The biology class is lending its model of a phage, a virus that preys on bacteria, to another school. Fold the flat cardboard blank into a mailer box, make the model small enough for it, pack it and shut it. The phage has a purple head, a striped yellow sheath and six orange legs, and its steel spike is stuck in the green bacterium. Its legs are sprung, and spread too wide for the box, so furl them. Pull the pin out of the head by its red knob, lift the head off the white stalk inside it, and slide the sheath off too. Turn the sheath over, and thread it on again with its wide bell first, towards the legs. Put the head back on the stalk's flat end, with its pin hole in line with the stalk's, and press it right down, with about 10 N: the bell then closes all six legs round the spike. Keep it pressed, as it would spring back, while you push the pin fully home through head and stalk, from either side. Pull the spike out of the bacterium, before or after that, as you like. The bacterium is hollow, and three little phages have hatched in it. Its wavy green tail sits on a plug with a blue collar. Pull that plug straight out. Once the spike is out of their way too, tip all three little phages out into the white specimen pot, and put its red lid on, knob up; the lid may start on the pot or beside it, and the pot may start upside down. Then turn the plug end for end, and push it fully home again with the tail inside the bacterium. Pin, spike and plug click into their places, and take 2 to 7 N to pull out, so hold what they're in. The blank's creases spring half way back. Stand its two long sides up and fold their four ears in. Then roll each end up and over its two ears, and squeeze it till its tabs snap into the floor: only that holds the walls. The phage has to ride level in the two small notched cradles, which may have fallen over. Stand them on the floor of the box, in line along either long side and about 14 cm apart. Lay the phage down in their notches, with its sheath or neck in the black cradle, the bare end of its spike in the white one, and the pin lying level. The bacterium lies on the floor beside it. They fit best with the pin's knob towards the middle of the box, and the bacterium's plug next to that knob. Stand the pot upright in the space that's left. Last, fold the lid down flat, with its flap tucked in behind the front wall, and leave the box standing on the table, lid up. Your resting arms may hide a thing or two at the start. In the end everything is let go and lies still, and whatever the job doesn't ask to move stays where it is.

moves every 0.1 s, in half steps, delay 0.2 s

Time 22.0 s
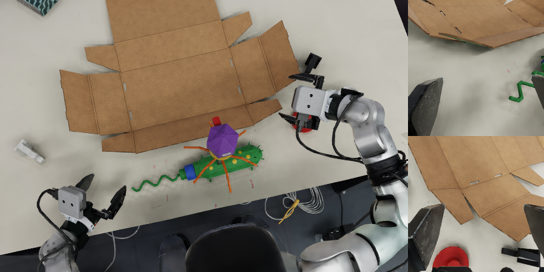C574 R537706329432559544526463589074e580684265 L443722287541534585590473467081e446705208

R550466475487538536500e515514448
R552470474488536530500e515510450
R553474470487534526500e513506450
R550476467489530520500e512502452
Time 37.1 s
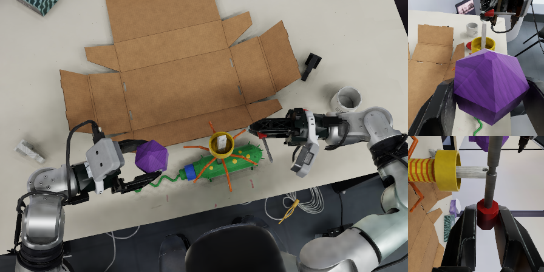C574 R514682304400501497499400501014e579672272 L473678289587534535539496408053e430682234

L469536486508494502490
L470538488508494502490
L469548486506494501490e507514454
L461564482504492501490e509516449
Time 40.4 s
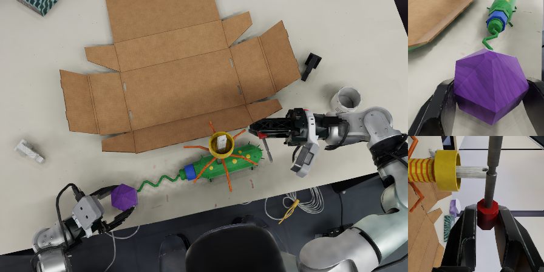C574 R514682304400501497499400501014e579672272 L453726279576535555559500419053e438699212

L469470476
L456460470
L452458471e479458486
L502452500504506493500e480464497
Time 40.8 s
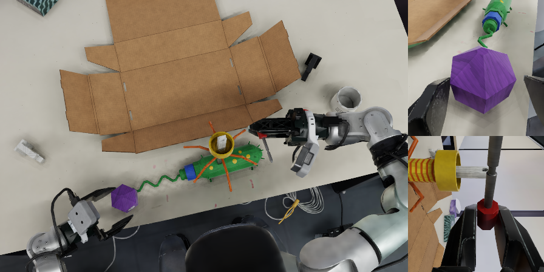C574 R514682304400501497499400501014e579672272 L451724275576535554558499419067e438697211

L558444531507514487500
L601440550507518481479
L607440552506518483479
L605442551504518484488
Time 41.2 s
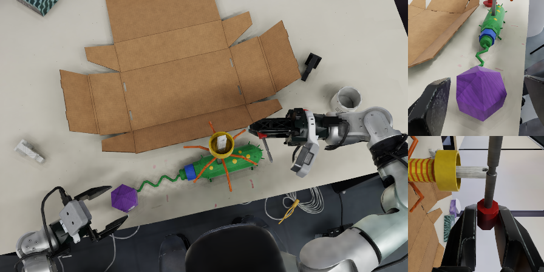C574 R514682304400501497499400501014e579672272 L453715276580530551554499416063e435692211

L605444551504520484500
L606448547502520482500
L608452546501522482500
L592468536500520484500
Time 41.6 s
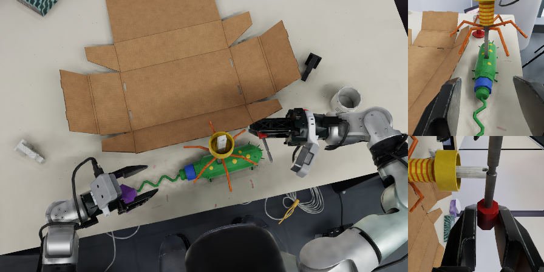C574 R514682304400501497499400501014e579672272 L472704287588519543544500410047e434694220

L577482528502520486500
L555492520501516488500
L540496521502512492500
L527500515501508496500
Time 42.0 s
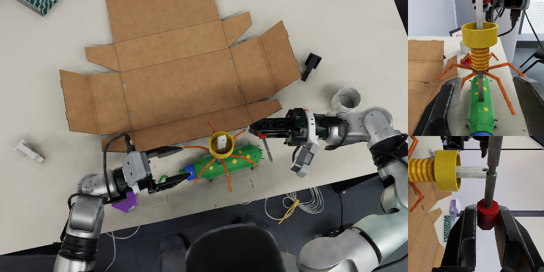C574 R514682304400501497499400501014e579672272 L488697293595507531531498405047e437698232

L520498511502506499500
L511498507
L505498505
L501498504
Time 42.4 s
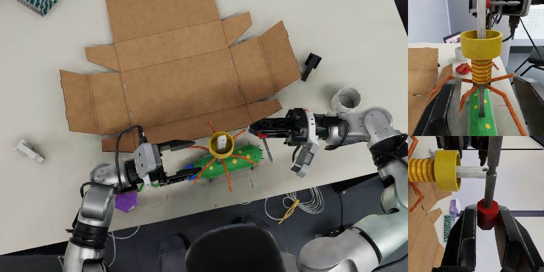C574 R514682304400501497499400501014e579672272 L493697295596504527527498404047e440700237

L501496504
L501496502
L501496502
hold
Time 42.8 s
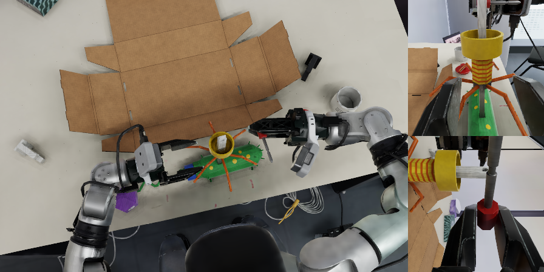C574 R514682304400501497499400501014e579672272 L493697296596504526526498404047e440700238

hold
hold
hold
hold
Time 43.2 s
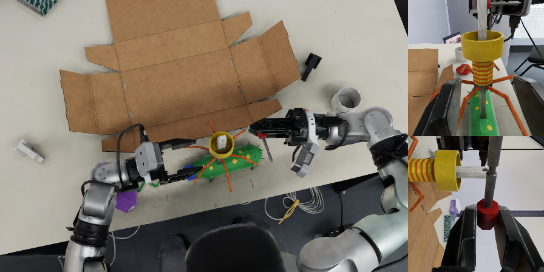C574 R514682304400501497499400501014e579672272 L493697296596504526526499404047e440701238

L529504509502496500500
L557508519503492503500
L565508519501494502500
L556508514
L539508508
L528506503
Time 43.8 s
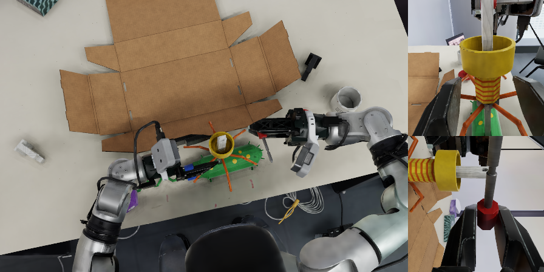C574 R514682304400501497499400501014e579672272 L501697299596503529529500404047e443702241

L514504502500500502460
L506500500501502502460
L502500499500502502467
L502500499500502500475
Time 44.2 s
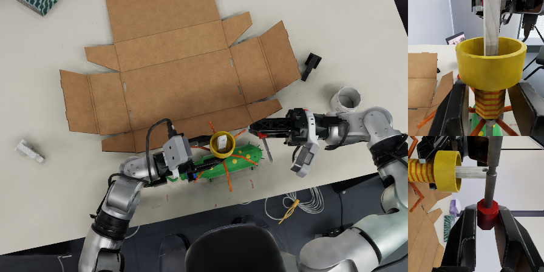C574 R514682304400501497499400501014e579672272 L505698300595504530530500405029e446703243

L500502498500500500475
L500500498500500500475
L502488499
L502476499
L500454498
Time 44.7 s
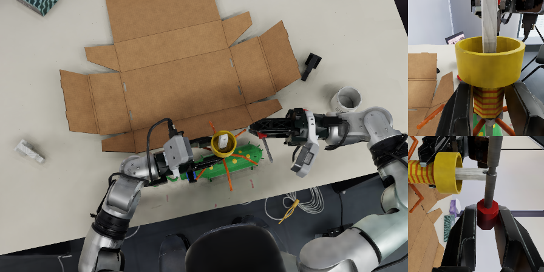C574 R514682304400501497499400501014e579672272 L506698300596505529529500404026e445703244

L500436498
L501422496
L501414496
L499412496
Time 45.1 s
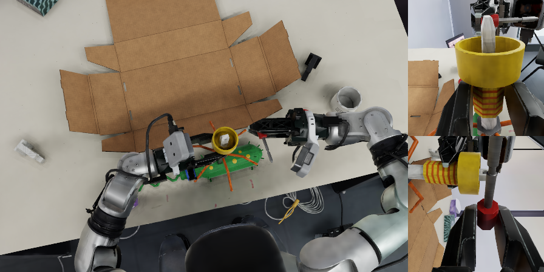C574 R514682304400501497499400501014e579672272 L506690300596506529529501404026e444700246

L499412496
L499414498
L499414498
L496446499
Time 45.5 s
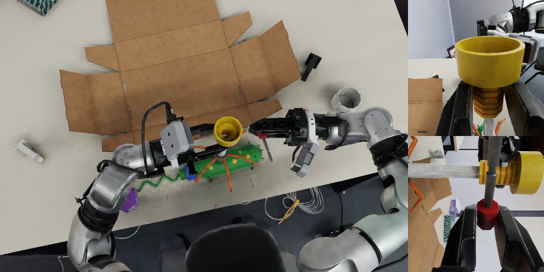C574 R514682304400501497499400501014e579672272 L506675300596505529529502404026e442693252

L493478502494498499490
L493498504539500510490
L495496505585502524490
L497498505619502534490
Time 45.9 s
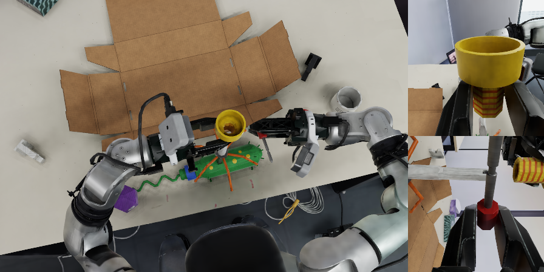C574 R514682304400501497499400501014e579672272 L507666299596505528528503404026e442688255

L500500502625504536490
L498502501627504536490
L497504503625504536490
L497506503626504538490
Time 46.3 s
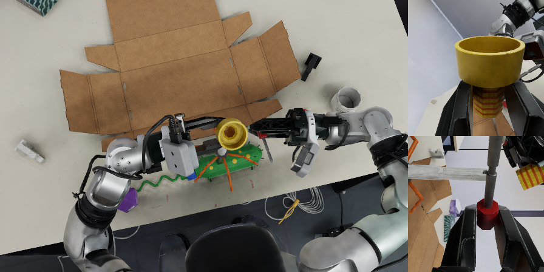C574 R514682304400501497499400501014e579672272 L507664299596503528519565426026e442690254

L497508503625504538490
L497506503625502538490
L498504501625504538490
L498504501625504538490
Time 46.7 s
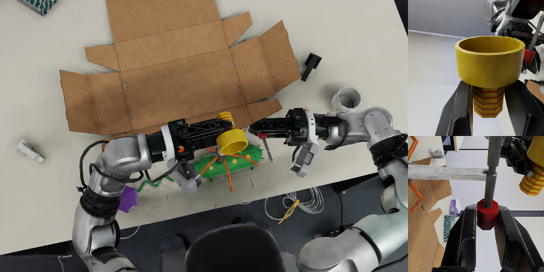C574 R514682304400501497499400501014e579672272 L507665299596503528499600492026e446692256

L495506503623504537490
L493508504621502537490
L492512508620500539490
L486518515619494543490
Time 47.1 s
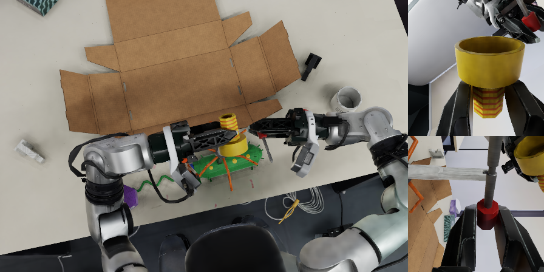C574 R514682304400501497499400501014e579672272 L508663296597501524483574565026e450691261

L486512515627494543490
L507514498595504524490
L525512484547516493490
L517504490515510483490
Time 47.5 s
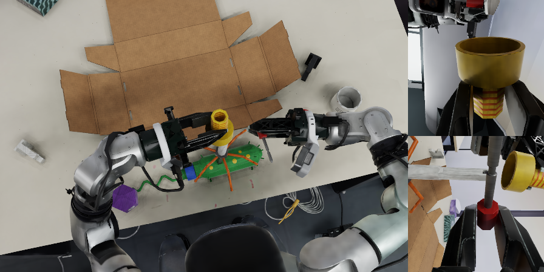C574 R514682304400501497499400501014e579672272 L504666300594507532467511594026e444689257

L502498499508502492490
L498496501e491492496
L496498501e493492496
L498498501
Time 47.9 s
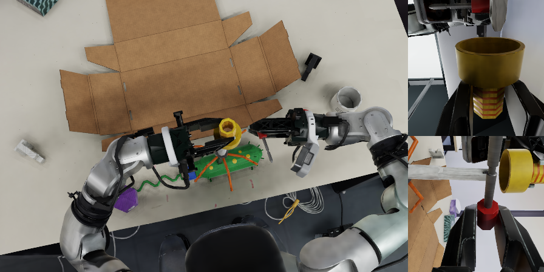C574 R514682304400501497499400501014e579672272 L507668298596498527473500596026e441689253

L500492502
L497494503
L497494503
L498496501
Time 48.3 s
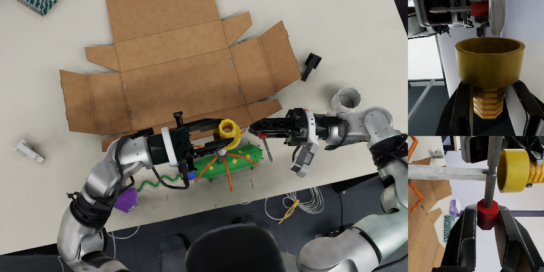C574 R514682304400501497499400501014e579672272 L507668298596499527473500596026e440688253

hold
hold
hold
hold
